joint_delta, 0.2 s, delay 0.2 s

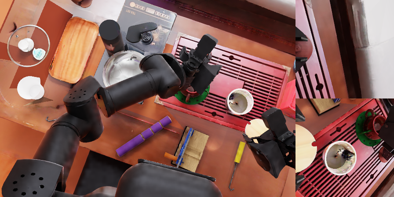R joints -59 -88 106 -126 -62 24 -3, 302 -288 159, 35 35 -87, 71 -71 0, 85. L joints -39 5 -70 -59 63 26 31, 538 -85 81, 64 -28 -72, -40 -92 0, 29. Camera 156 37 1252, 15 3 -99, 21 -98 0

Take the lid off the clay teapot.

R500500500500500500500487 L498511504474509514513506
